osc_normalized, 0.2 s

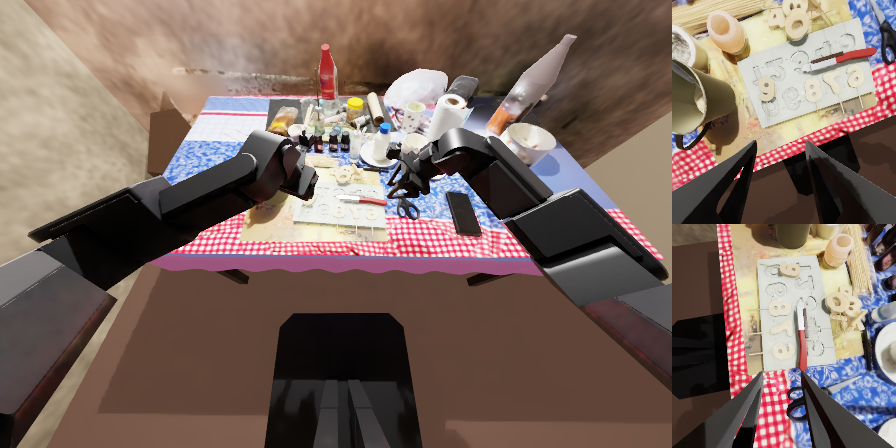R 557 -126 147, 9 54 -84, 99 -17 0, 42. L 535 116 166, 28 -13 -95, -42 -91 0, 54. Base. Camera 217 28 546, 50 0 -87, 0 -100 0

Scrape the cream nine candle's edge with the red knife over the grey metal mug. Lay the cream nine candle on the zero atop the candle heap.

[0.000, 0.000, 0.000, 0.000, 0.000, 0.000, 0.16, 0.000, 0.000, 0.000, 0.000, 0.000, 0.000, -0.09, 0.062, 0.005, 0.000]
